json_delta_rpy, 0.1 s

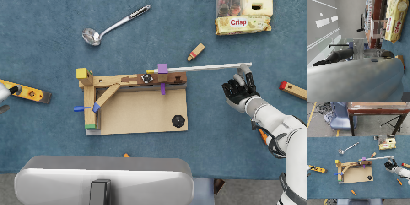R 483 -303 188, 100 5 0, 0 0 -100, 22, tips 4 99 116, -9 120 146, -17 78 93, -35 75 87, -51 83 81. L 374 367 213, -1 -28 -96, 74 -64 18, 40, tips -1 87 124, 19 122 151, 18 81 75, 34 84 74, 51 87 68. Camera 226 -42 1136, 15 0 -99, 0 -100 0

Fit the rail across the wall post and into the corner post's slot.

{"right": {"position": {"x": 0.3, "y": 2.7, "z": -0.1}, "grip": 0.00}, "left": {"grip": 0.42}}
